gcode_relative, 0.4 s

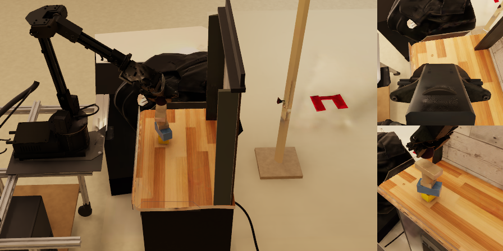R 248 44 157, 13 59 -80, 98 -20 1, 31. Camera 248 -1024 966, 5 76 -65, 100 -7 0

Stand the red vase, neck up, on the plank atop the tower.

G91 G1 X-2.7 Y-4.4 Z-10.9 A0.0 B0.1 C-0.3 S24.1
